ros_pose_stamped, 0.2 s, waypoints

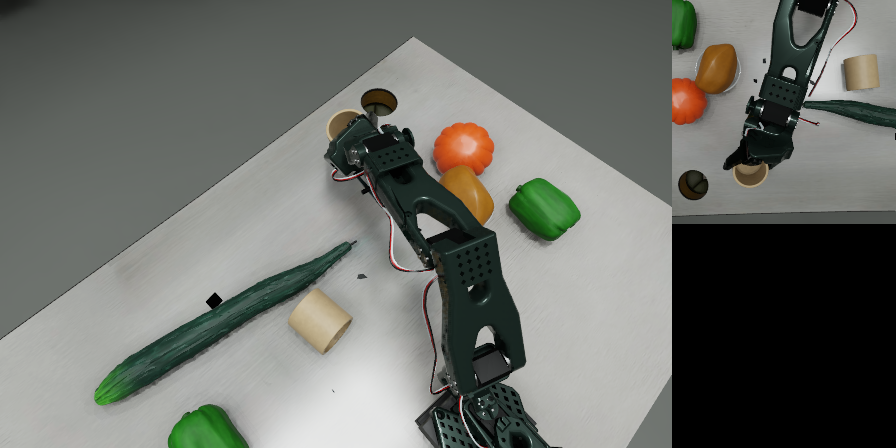R 350 -110 73, 63 -18 -76, -5 96 -27, 63. Camera 74 139 553, 34 -30 -89, -64 -77 2
pose: {position: {x: 0.3501, y: -0.1102, z: 0.0727}, orientation: {x: -0.067, y: 0.934, z: -0.121, w: 0.328}}
gripper: {position: 0.0626}

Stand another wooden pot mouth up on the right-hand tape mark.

pose: {position: {x: 0.3467, y: -0.1193, z: 0.0699}, orientation: {x: 0.003, y: 0.938, z: -0.101, w: 0.331}}
gripper: {position: 0.0589}
